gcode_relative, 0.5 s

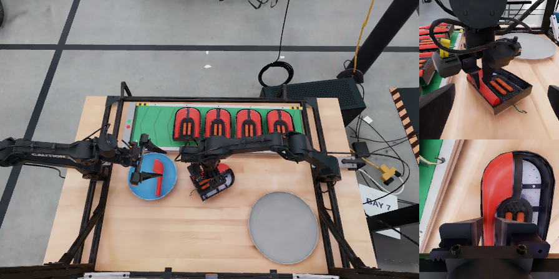R 4 19 62, 0 12 -99, -88 -47 -6, 18. L -11 177 187, -9 -96 -27, -100 10 -1, 79. Camera -299 3 1034, 41 1 -91, 1 -100 0

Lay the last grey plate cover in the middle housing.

T1 G91 G1 X-2.0 Y2.7 Z-0.6 A-0.1 B-0.4 C0.0 S31.0
T2 G91 G1 X0.0 Y0.0 Z0.0 A0.0 B0.0 C0.0 S79.8
